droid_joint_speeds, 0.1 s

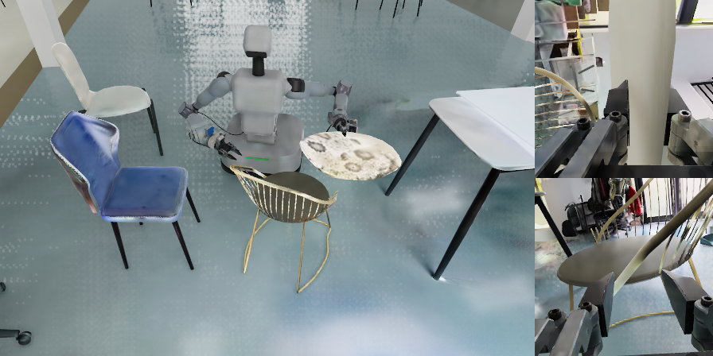R joints -70 44 18 121 48 -10 -26, 441 -45 519, 57 82 -4, 82 -57 -11, 41. L joints 128 -32 -94 -123 -166 -8 10, 480 495 725, 98 6 20, -20 -1 98, 17. Camera 2007 307 1707, -76 -9 -64, -13 99 2

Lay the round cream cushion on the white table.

[0.15, 0.02, -0.03, 0.02, 0.27, -0.42, 0.12, 0.60, -0.11, 0.12, -0.14, -0.01, -0.02, -0.73, -0.20, 1.00]
